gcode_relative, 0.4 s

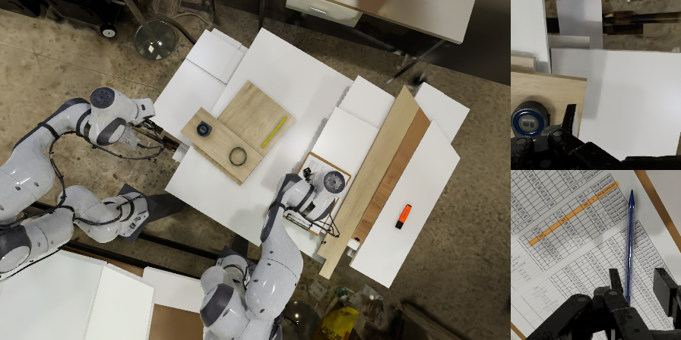R 540 -367 219, -1 0 -100, 51 86 0, 32. L 399 338 249, 0 0 -100, -3 100 0, 88. Camera 412 -169 1309, 5 3 -100, 52 -85 0

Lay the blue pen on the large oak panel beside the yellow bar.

T1 G91 G1 X2.5 Y0.0 Z-12.5 A0.0 B0.0 C-0.1 S32.2
